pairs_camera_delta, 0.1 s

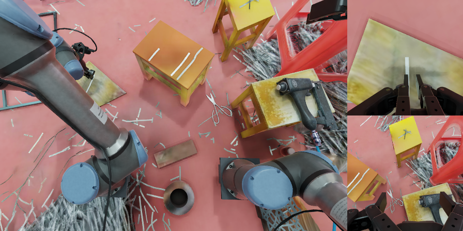R 339 -209 378, 5 -27 96, 100 2 -4, 88. L -466 -216 970, 2 23 97, 95 28 -9, 15. Camera 940, -2 -23 -97

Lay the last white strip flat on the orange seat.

L: position x=-11 y=+14 z=+16 rotation rx=-0.1 ry=-0.2 rz=-0.7 grip=-1
